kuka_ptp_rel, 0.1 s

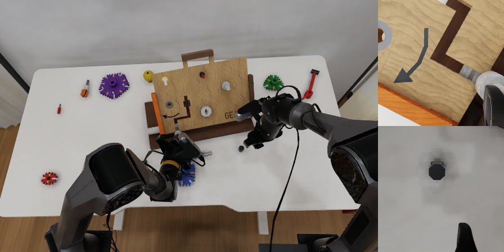R joints 21 111 -61 -1 43 -9, 312 -186 100, 0 -1 -100, 52 -85 0, 40. L joints -56 128 -38 -54 -57 57, 327 81 78, 85 -6 -52, -45 -59 -67, 11. Camera 14 -10 873, 41 6 -91, 2 -100 -6

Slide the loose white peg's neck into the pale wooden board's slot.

R: GRIP(40.9)
L: PTP_REL {A1 0.24, A2 -0.30, A3 -0.14, A4 0.02, A5 0.31, A6 0.41}
L: GRIP(0.0)
